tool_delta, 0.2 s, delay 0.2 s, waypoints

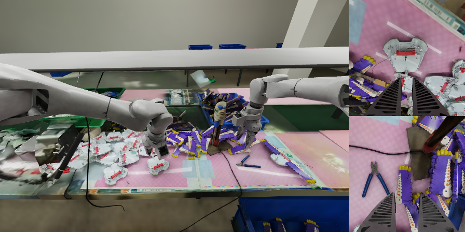R 370 559 579, 1 100 4, -23 -4 97, 62. L -122 547 506, -21 91 37, -88 -1 -48, 27. Base. Camera 618, -1 54 84, 100 2 0

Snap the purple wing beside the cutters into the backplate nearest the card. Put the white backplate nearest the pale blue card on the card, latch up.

R513496511493500501501 L510503523500500500501 B500500500
